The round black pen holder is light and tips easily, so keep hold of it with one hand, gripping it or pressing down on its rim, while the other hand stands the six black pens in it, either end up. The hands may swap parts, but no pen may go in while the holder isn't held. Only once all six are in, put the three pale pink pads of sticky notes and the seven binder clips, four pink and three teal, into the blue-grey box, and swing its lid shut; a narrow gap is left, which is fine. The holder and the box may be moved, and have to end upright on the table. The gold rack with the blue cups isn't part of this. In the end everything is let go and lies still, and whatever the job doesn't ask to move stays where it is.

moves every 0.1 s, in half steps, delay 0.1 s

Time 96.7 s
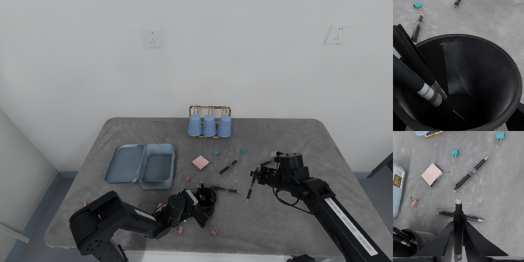C545 R548658352457562566588546513009 L509702345575540553559497419082

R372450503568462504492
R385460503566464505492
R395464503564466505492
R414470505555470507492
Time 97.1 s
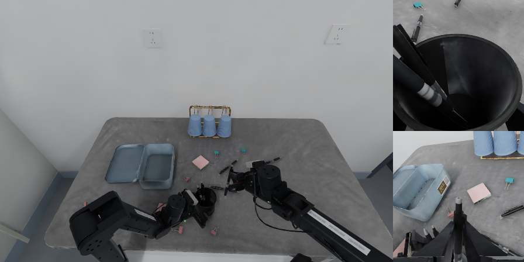C545 R526657350439537570579536549009 L509702345575540553559497419082

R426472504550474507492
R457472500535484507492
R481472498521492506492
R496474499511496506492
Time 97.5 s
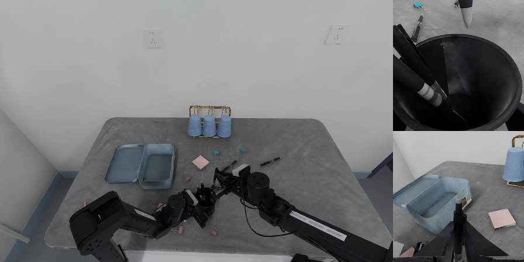C545 R517656351431523569573526563009 L509702345575540553559497419082

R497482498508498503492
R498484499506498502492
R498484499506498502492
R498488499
